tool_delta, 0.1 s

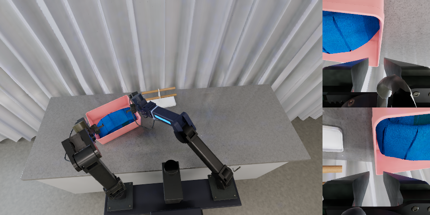R -189 948 657, -45 68 58, -86 -14 -50, 25. L -439 942 476, -27 73 63, -85 13 -52, 26. Camera 1085, -1 83 56, 100 2 0

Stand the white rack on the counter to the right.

R497495494499500506501 L494498489500500501500
